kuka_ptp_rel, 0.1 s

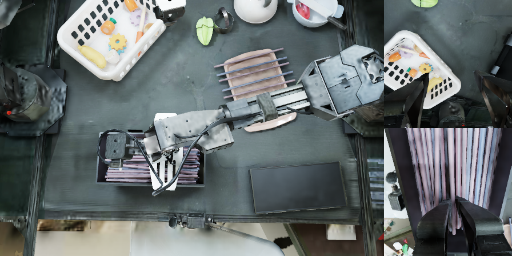R joints 17 40 -46 2 88 18, -176 62 141, -6 9 -99, 100 -1 -6, 4. L joints 16 16 -33 0 106 -1, 116 65 280, 1 0 -100, -96 -27 -1, 61. Camera -250 -8 838, 21 3 -98, 1 -100 -3

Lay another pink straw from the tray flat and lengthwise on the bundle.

R: PTP_REL {A1 0.01, A2 -0.11, A3 0.10, A4 -0.10, A5 -0.13, A6 0.36}
R: GRIP(17.0)
